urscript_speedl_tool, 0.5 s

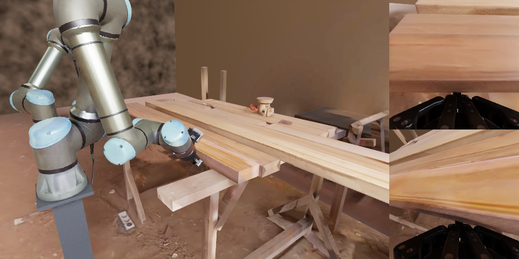R -9 464 889, 19 69 70, 76 35 -55, 1. L -567 511 1699, 55 77 34, 57 -5 -82, 1. Camera 463, 0 34 94, 100 0 0

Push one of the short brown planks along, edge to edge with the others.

speedl(in_tool([0.020, 0.010, 0.009, 0.00, 0.00, 0.00]), a=5) # right
rq_move(255) # right
speedl(in_tool([0.017, 0.004, 0.012, 0.00, 0.00, 0.00]), a=5) # left
rq_move(255) # left
